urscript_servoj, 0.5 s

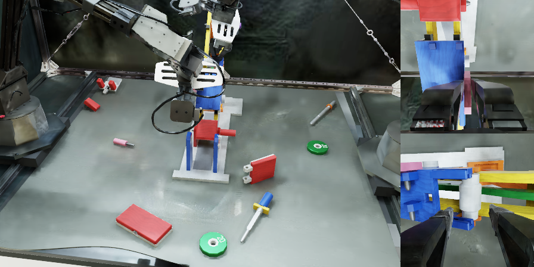R joints -14 11 -5 -14 64 -11, 162 -12 209, 27 27 -92, 96 -1 28, 32. L joints -10 22 2 47 81 66, 91 34 156, 71 0 -71, 0 100 0, 8. Camera -745 -87 587, 82 11 -56, 13 -99 0
servoj([-0.2369, 0.1922, -0.0820, -0.2484, 1.1226, -0.1898]) # right
rq_move(131) # right
servoj([-0.1673, 0.3768, 0.0371, 0.8120, 1.4091, 1.1490]) # left
rq_move(226) # left

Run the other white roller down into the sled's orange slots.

servoj([-0.2335, 0.1748, -0.1072, -0.2419, 1.1496, -0.1995]) # right
rq_move(132) # right
rq_move(255) # left
